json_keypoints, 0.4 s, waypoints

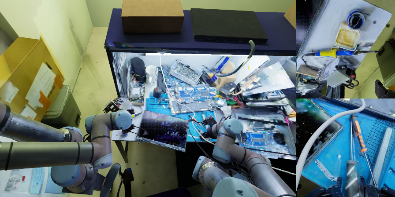R 290 -306 28, 21 12 -97, 52 -85 1, 35. L 351 213 122, 53 23 -82, -40 92 0, 87. Camera -85 32 992, 54 3 -84, 8 -100 2
{"right": {"points": [264.9, -320.4, 144.0, 275.6, -282.5, 27.4, 304.4, -329.2, 27.8]}, "left": {"points": [287.5, 185.9, 220.0, 329.0, 262.5, 121.6, 372.2, 164.5, 121.8]}}

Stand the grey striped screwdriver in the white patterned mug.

{"right": {"points": [265.5, -320.0, 137.9, 276.1, -282.2, 21.3, 304.7, -328.7, 21.6]}, "left": {"points": [287.5, 186.0, 220.0, 328.9, 262.8, 121.6, 372.2, 164.5, 121.8]}}
